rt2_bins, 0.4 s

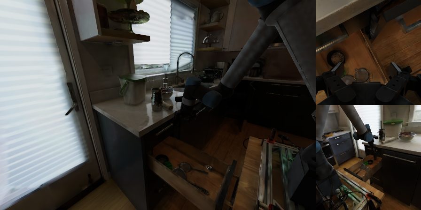R 568 -27 -37, 20 -9 -98, -47 -88 -1, 85. Camera 231 582 351, 63 -69 -36, -74 -67 -2

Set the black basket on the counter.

0 119 144 59 123 120 138 0
